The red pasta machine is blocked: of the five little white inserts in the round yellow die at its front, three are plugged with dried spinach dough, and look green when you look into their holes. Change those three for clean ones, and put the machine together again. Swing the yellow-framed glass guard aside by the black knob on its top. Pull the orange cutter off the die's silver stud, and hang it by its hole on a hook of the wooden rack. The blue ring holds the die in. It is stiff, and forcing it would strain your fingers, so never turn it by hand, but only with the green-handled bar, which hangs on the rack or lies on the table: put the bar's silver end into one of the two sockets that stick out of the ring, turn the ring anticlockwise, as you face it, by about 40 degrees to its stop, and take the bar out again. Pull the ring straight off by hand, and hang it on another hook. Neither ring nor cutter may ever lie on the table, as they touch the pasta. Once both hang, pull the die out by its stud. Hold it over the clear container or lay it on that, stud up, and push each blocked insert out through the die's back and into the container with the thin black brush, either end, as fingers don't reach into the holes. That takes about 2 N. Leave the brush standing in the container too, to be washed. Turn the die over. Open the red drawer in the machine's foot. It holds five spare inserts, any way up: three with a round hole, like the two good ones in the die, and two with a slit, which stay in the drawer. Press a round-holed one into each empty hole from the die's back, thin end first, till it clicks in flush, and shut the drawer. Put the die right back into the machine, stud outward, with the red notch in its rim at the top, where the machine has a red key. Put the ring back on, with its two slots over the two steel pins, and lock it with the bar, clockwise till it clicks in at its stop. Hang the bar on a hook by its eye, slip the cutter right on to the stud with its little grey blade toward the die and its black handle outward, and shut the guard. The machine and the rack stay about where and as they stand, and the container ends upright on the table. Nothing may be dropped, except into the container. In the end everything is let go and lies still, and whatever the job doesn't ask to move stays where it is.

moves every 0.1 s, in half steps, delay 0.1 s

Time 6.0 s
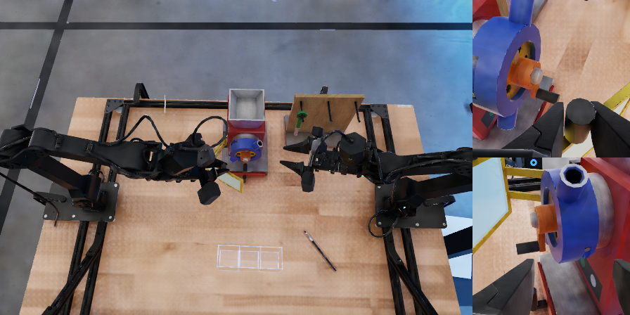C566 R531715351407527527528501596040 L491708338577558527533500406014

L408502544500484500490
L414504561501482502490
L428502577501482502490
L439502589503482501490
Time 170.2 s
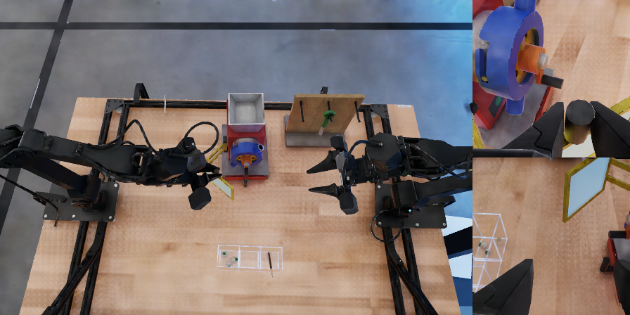C566 R543694323414551499499500600041 L491707334579557523529500404013

L577494512502512499490
L557496517502508499490
L544498519500506500490
L532498516500506500490
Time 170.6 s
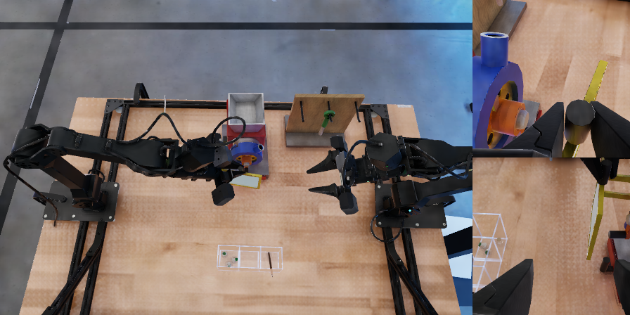C566 R543694323414551499499500600041 L505707336580557518522500402013

L527496514
L512496507
L504498503
hold
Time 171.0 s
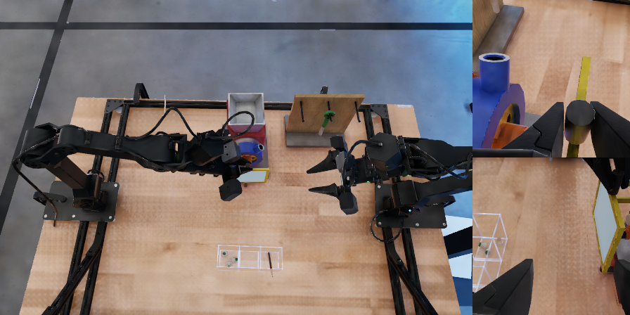C566 R543694323414551499499500600041 L509707338580558516520500402013

hold
L501498502501500497521
L501500502501500497521
L488478499500500500517
L474462492
